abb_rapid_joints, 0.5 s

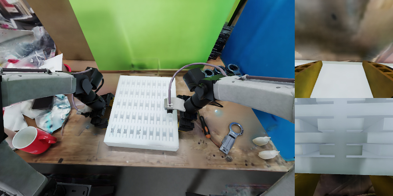R joints 24 111 70 -41 -18 -65, 318 -113 28, -1 33 -94, 100 0 -1, 93. L joints -10 108 63 -42 21 -103, 312 194 18, -2 -35 -94, 100 3 -3, 93. Camera 57 2 565, 54 5 -84, 6 -100 -1
T_ROB_R: MoveAbsJ [23.6,111.0,69.8,-41.4,-17.5,-65.1], vmax, fine, tool0;
T_ROB_R: g_MoveTo 92.8;
T_ROB_L: MoveAbsJ [-10.3,107.9,62.5,-42.3,20.6,-102.8], vmax, fine, tool0;
T_ROB_L: g_MoveTo 92.6;

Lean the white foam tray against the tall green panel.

T_ROB_R: MoveAbsJ [23.2,113.3,72.3,-41.7,-19.6,-68.3], vmax, fine, tool0;
T_ROB_R: g_MoveTo 93.6;
T_ROB_L: MoveAbsJ [-11.8,105.2,61.0,-41.2,21.2,-105.9], vmax, fine, tool0;
T_ROB_L: g_MoveTo 93.7;
